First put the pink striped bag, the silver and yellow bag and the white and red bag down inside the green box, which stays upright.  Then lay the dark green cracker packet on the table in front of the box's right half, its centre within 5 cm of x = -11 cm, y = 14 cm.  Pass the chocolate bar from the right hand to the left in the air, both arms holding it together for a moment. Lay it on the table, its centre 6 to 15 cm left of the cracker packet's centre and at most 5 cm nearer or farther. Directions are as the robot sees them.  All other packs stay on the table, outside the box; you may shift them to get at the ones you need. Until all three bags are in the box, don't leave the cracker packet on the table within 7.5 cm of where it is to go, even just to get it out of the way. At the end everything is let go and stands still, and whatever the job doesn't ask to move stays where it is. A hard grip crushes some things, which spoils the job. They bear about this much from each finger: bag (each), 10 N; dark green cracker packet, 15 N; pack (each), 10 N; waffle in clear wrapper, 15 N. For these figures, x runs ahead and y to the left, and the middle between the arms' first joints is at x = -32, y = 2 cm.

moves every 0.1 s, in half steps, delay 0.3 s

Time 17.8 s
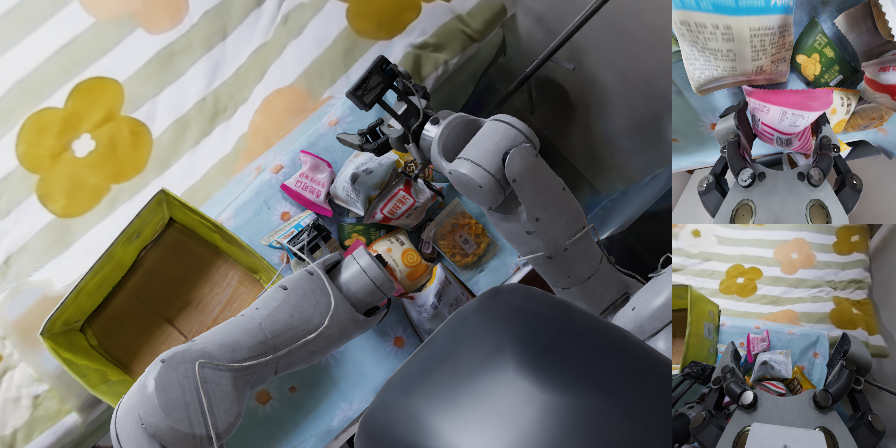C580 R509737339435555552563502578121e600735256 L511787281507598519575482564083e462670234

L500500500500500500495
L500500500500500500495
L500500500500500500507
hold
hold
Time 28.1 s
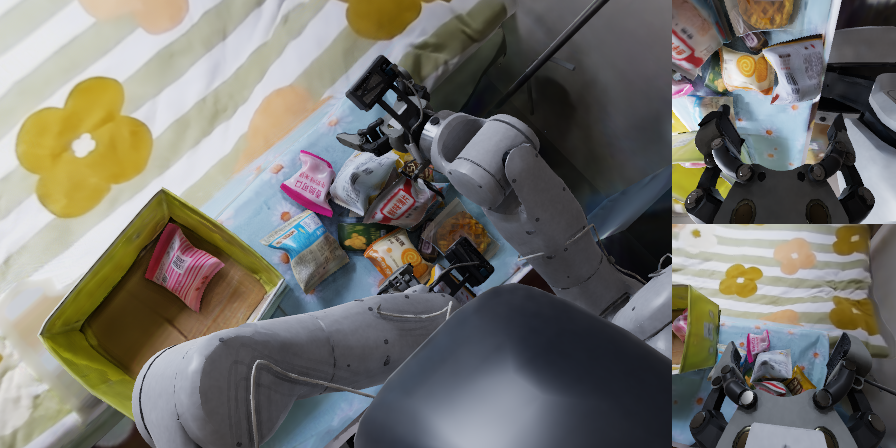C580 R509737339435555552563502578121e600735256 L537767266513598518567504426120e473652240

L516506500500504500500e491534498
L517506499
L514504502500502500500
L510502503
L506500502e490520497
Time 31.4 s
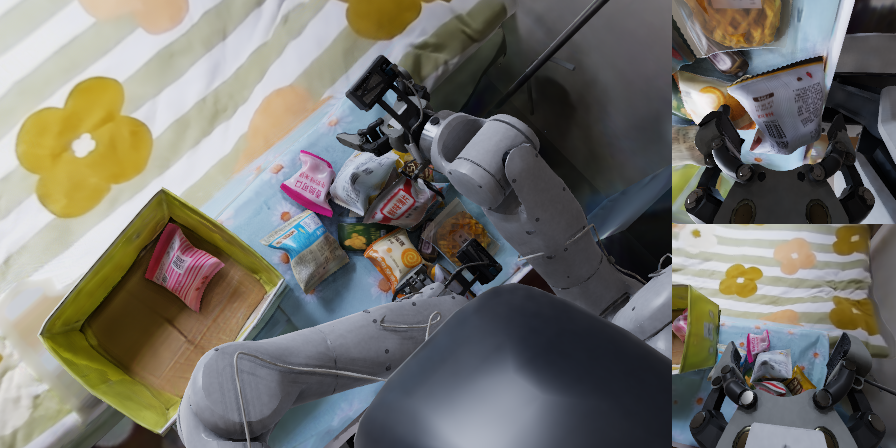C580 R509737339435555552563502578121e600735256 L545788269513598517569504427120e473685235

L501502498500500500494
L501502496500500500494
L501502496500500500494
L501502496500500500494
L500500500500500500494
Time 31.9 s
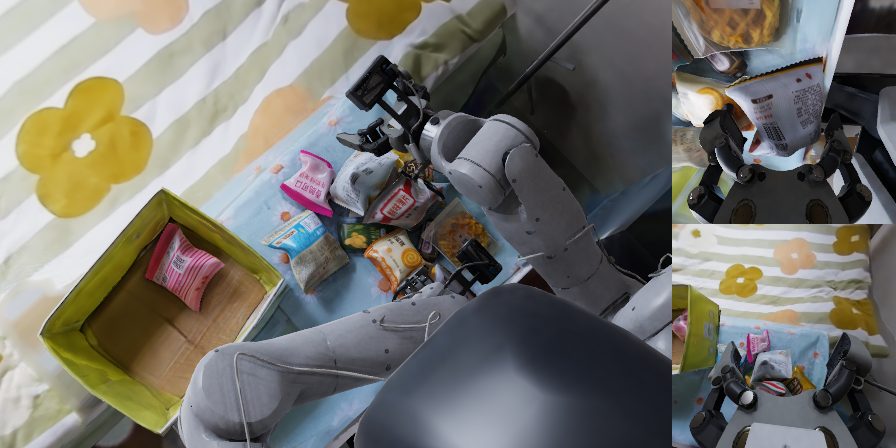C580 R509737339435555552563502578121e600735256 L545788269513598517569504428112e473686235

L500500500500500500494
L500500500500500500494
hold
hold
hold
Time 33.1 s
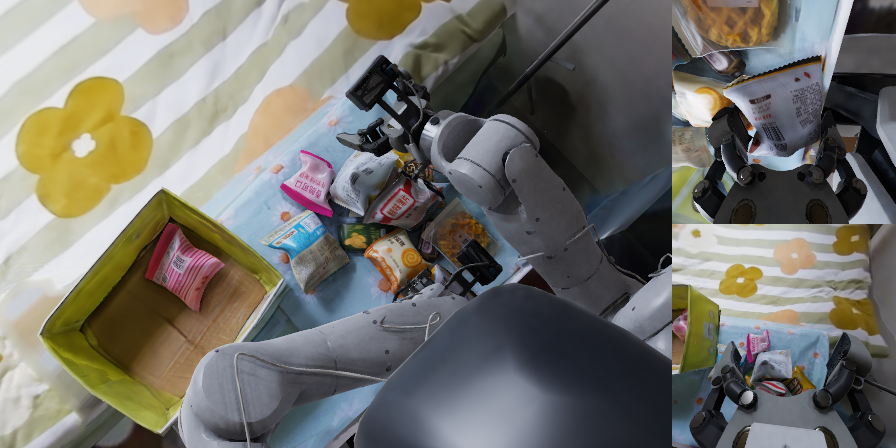C580 R509737339435555552563502578121e600735256 L546788268513598517569503428098e473686235

L500500500500500500494
L500500500500500500494
L500500500500500500494
L500500500500500500495
L500500500500500500507
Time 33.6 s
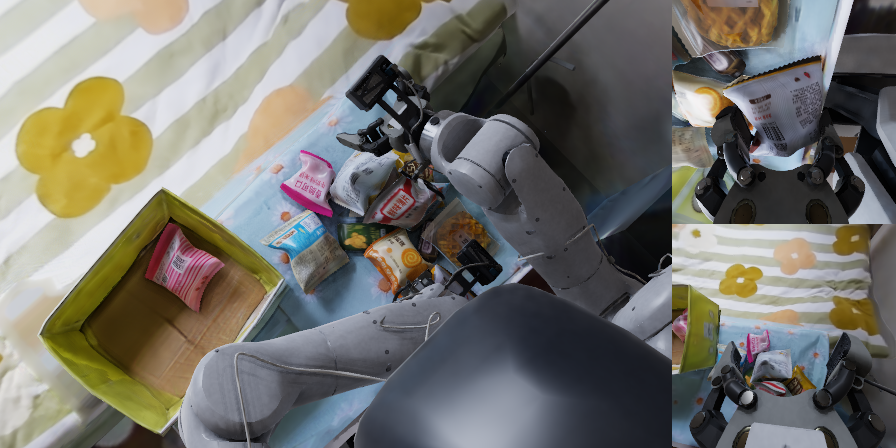C580 R509737339435555552563502578121e600735256 L546788268513598517569503428092e473686235

hold
hold
hold
hold
R516502506498496493492 L500492500
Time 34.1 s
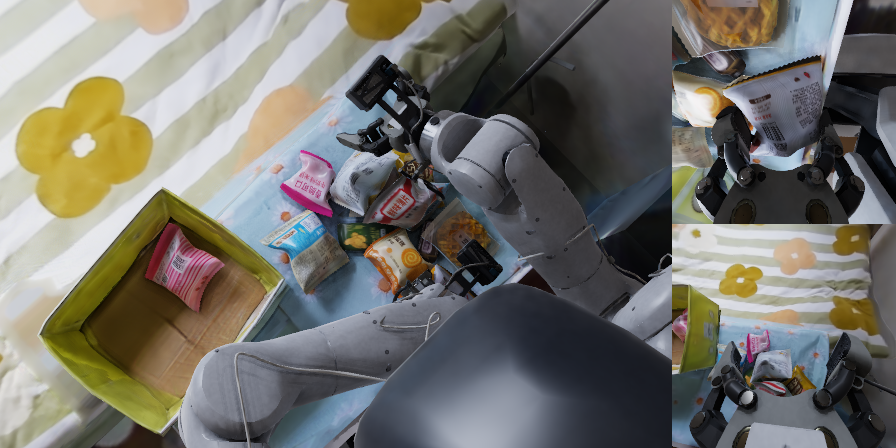C580 R509737339435555552563502578121e600735256 L546788268513598517569503428091e473686235

R531504513497492485492 L500484500
R548500527498488477483 L496456502
R558502531496484473487 L490432502e467480493
R542500528500492482492 L492448506e471492491
R538498527500494484486e538480554 L488450505501496498500
R543504521497488479487e549470565 L479440500501496498500
R546502526500488479492 L479440503501496498500
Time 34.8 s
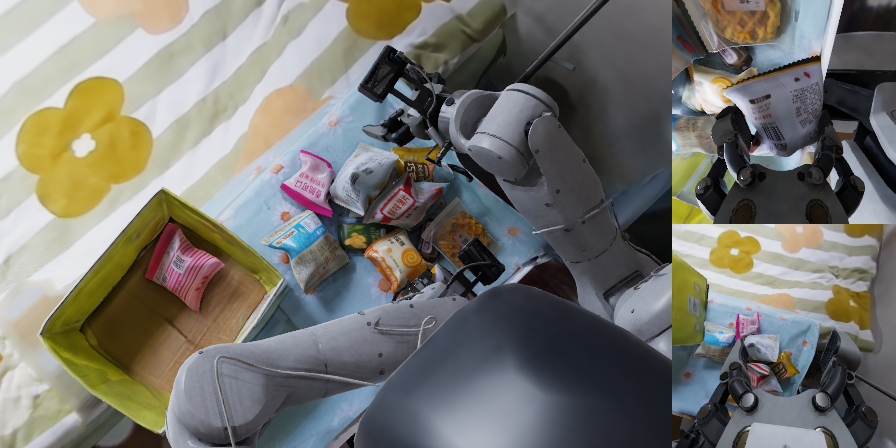C580 R518739342440567543555495584103e604733266 L544780268513598517569504428091e469683235

R549502526500488479486 L468444504503484500500
R557506525496486473487e552452565 L456444502504474498500e454488474
R543502523498492480491e556448561 L467460501503482500500e464496477
R550502524499490476485 L469462500503482500500
R557508517496482471487 L463454497503476497500
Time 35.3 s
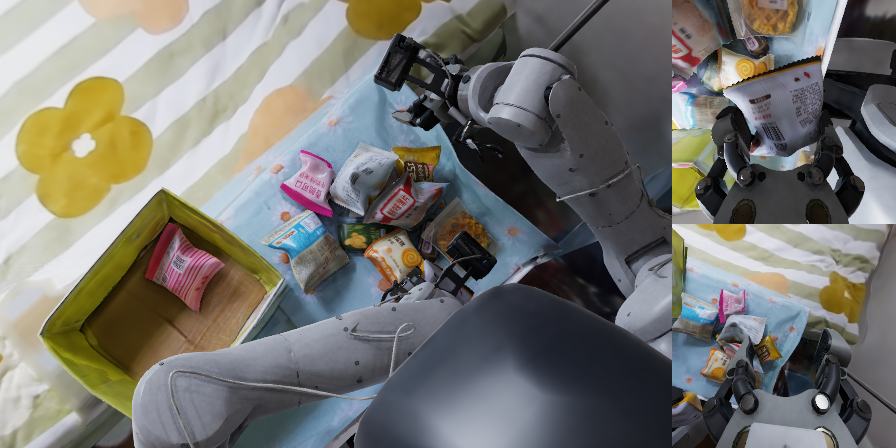C580 R528740345448578534544490589082e612727278 L538767268511598519575504434091e461677232

R567508520502478473479e560434543 L448448500504472498500
R568508519507474477486e570430528 L446448502504472498500
R575514511511472478479 L445454500504472498500
R573514507511472481486 L440458499504472498500
R569516496510470482479e567436489 L436464498504472498500
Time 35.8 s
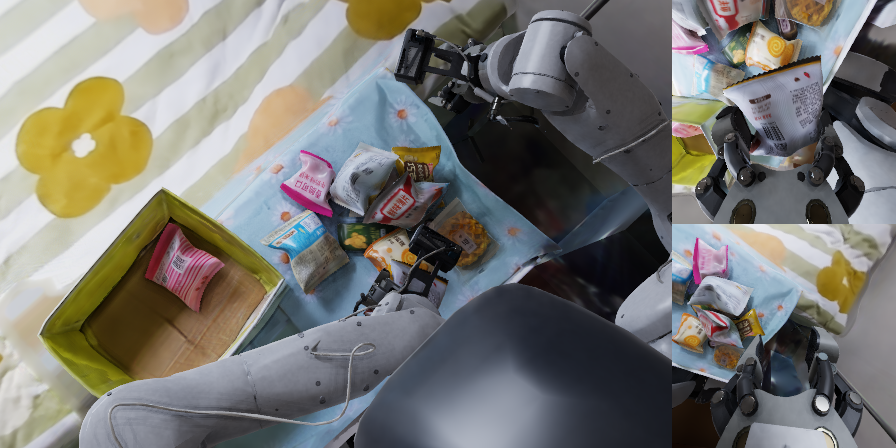C580 R541741349460588526526484595057e625714290 L527757267508597523588505452091e451675225

R566516493510468485485e567432486 L435468500506472500500e460500451
R572518490511468481478 L433474498503474500500e463506448
R568518487510470482485 L434482497501476498500
R563516488510470485479e537474463 L430488499504476498500
R563518488510470485486e535474462 L429492497504476498500
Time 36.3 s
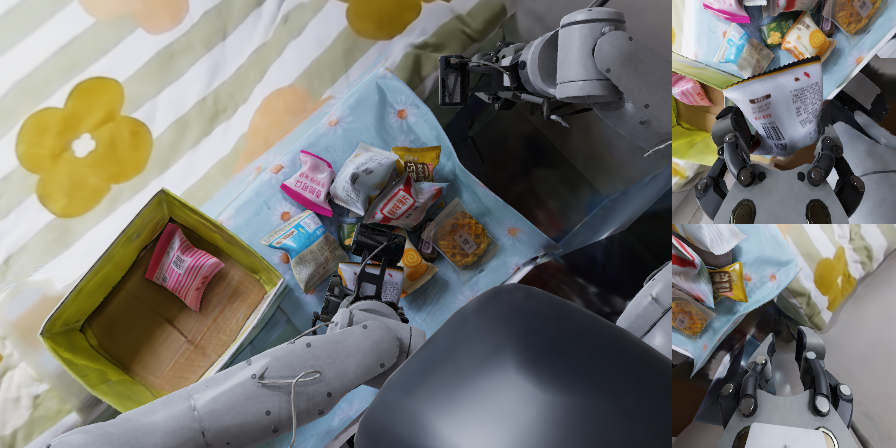C580 R558745350466591525496472596025e640700288 L511748267501596528597506476091e441672215

R543514489505482488495 L430496496504476498500
R515506492 L429498497503476500500
Re513468509 L430498496503476500500
Re515458513 L430498499504476498500e484520442
R504502498 L429498497503476497500e487524441
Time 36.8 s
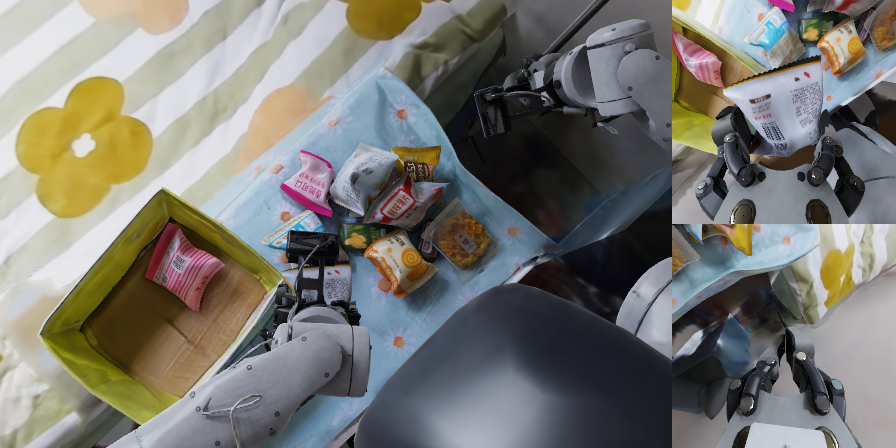C580 R571748348471592525472466590000e647696281 L495746267497595530600505495091e433672202

L430500496503476497500
Re508468512 L428500499503474500500
Re511460515 L428500499503474500500
L426498498503476500500
L426498498504476498500
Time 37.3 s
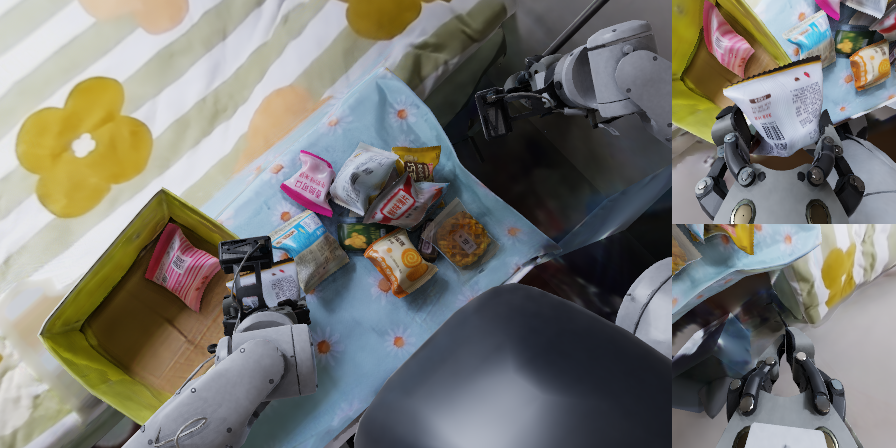C580 R571748347471592525472467590000e649691282 L475746266490595531598504518091e429675187

L426498498504476498500e499516457
Re505466512 L427500496503476500500e501518462
Re505464512 L430500496501476498500
L427500496501476498500
L425498499504474498500
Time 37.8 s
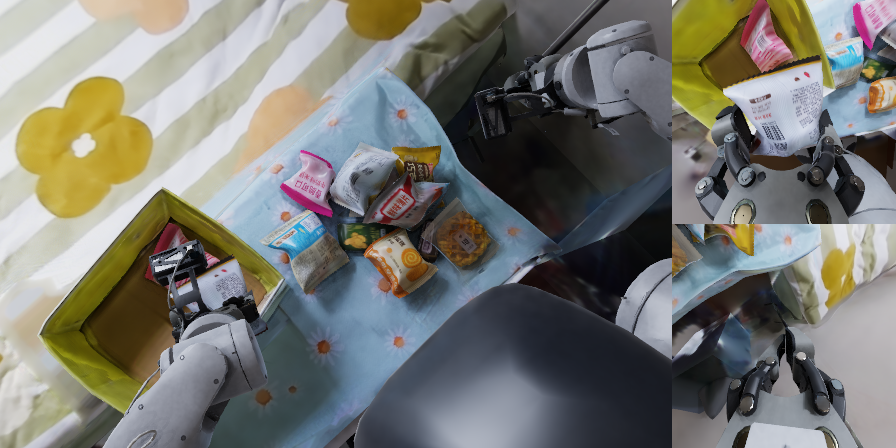C580 R571748347471592525472466590000e650687283 L456746265484594531592503538091e428676177

L426498498504474498500
L427498496503476500500
Re504476508 L424498496503476500500e504514483
Re502474510 L426500498503476500500e506518484
L427502496504474498500
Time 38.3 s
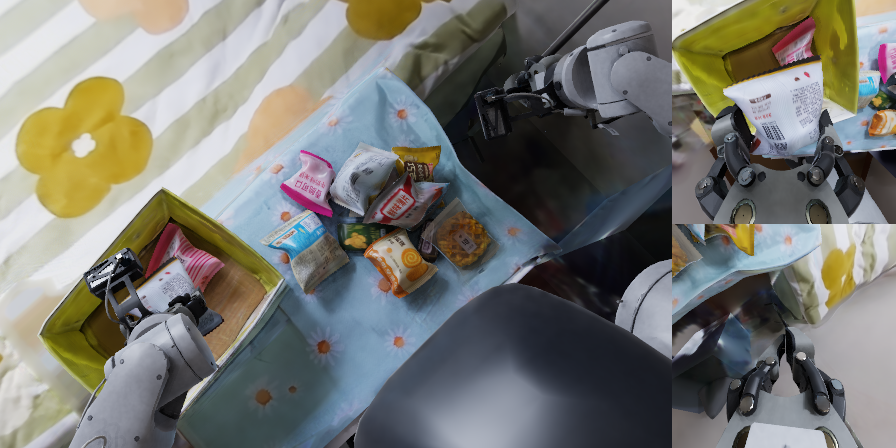C580 R571748347471592525472467590000e650684284 L438746264479593529582501557091e428677171

L430512496504472498500
L430520496503470500500
L453542497501484498500
L472558502
Re500482506 L488570498
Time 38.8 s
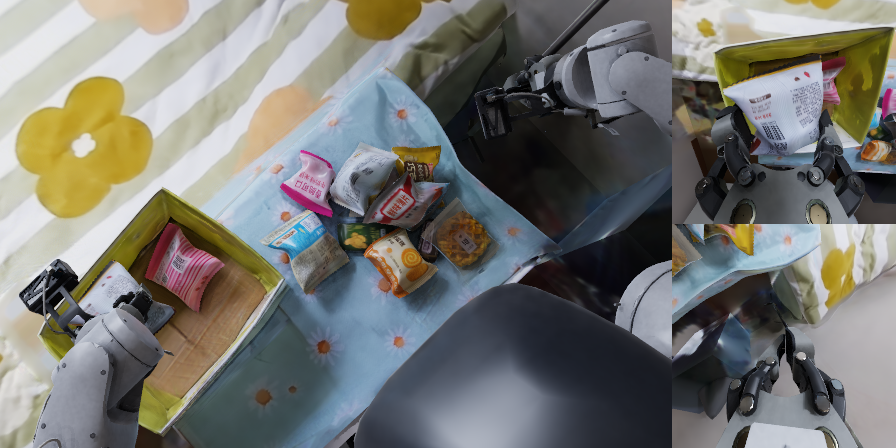C580 R571748347471592525472467590000e651681285 L419747263473593526567499574091e429681168

Re502482507 L498572499e520548504
L504574501e522552505
L507574501
L503566500
L503556500
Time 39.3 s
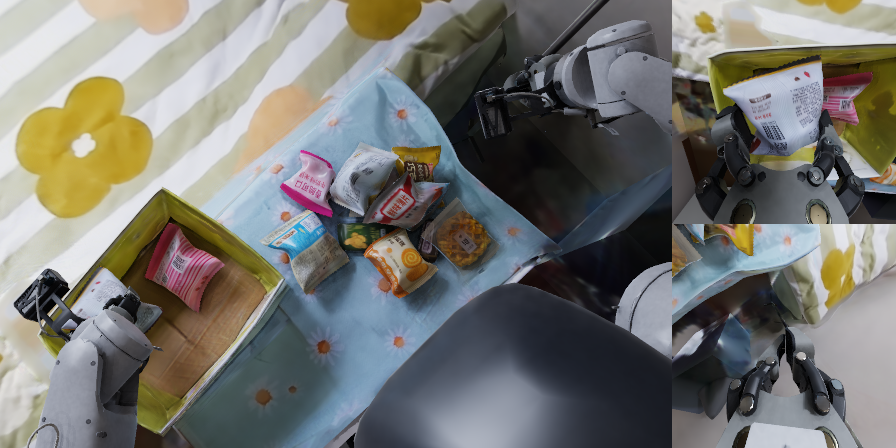C580 R571748347471592525472467590000e651679286 L413762263472592525564498577091e432688169

L502544501
L500524503
Re500486506 L500518503
Re500484506 L500520503
L500522503e514522502
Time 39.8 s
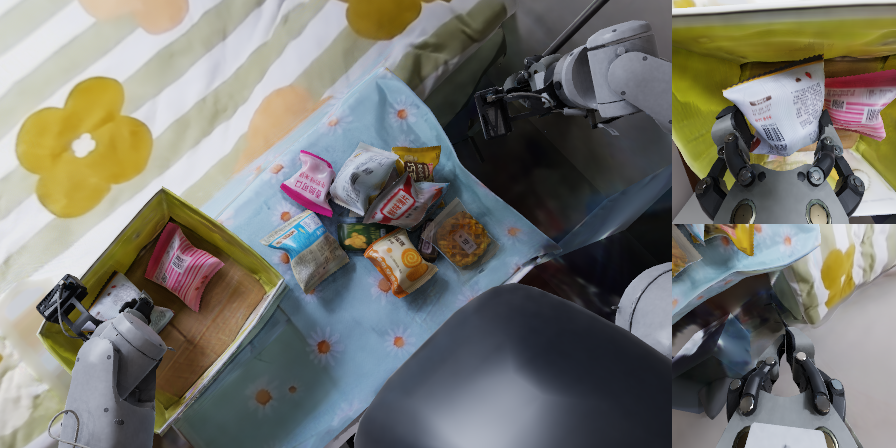C580 R571748347471592525472467590000e651678286 L414777262472593525564498577091e436696171

L500518503e514522502
L502516501
L502514501
L500514503
L500514503
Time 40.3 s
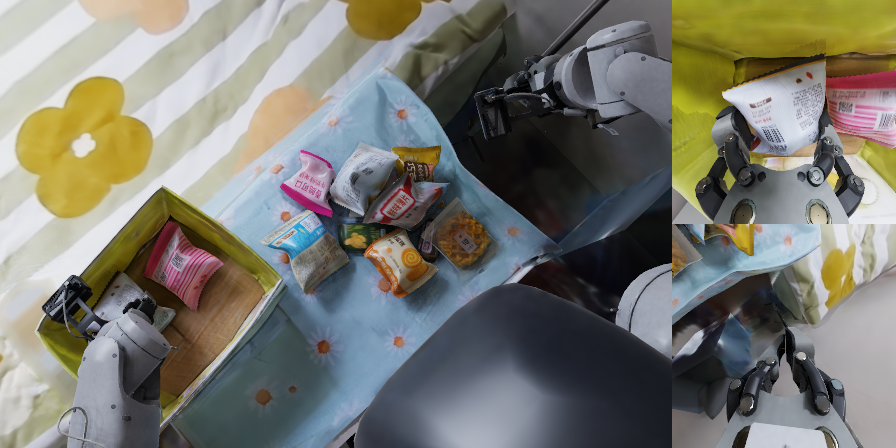C580 R571748347471592525472467590000e651677287 L414781263472593525564498577091e438699171

L500508503
hold
L499498504
L499498504
L499498504
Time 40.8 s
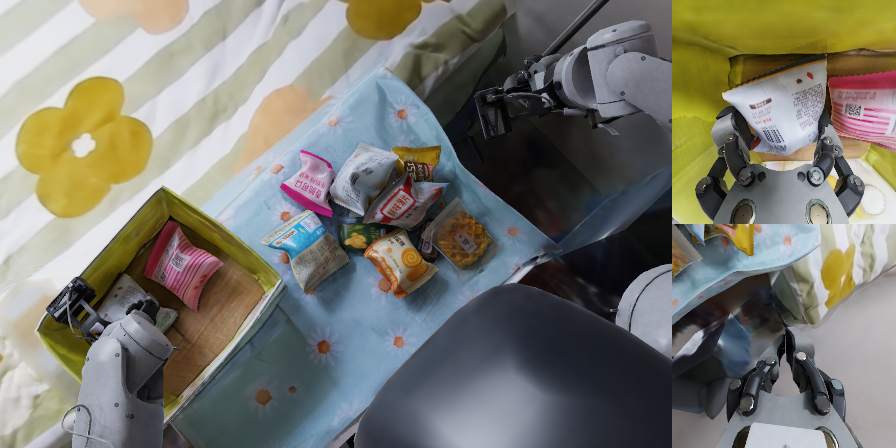C580 R571748347471592525472467590000e651676287 L414785262473593525564498577090e439701172

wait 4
L500498500502500501516
L500500500500500500516
L501502498500498500511
L500502497
hold
hold
